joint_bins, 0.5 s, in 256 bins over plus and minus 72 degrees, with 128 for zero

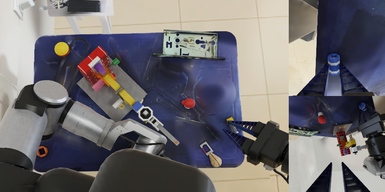R joints 7 -57 -2 -108 -116 64 21, 288 -188 229, 22 82 -53, -91 37 20, 24. L joints -52 22 -86 -107 40 82 -130, 163 -10 18, -1 0 -100, 87 49 0, 24. Camera 138 -1 1166, 18 5 -98, 28 -96 0

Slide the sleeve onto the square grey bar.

128 128 128 128 128 128 128 60 124 146 133 98 135 133 140 0
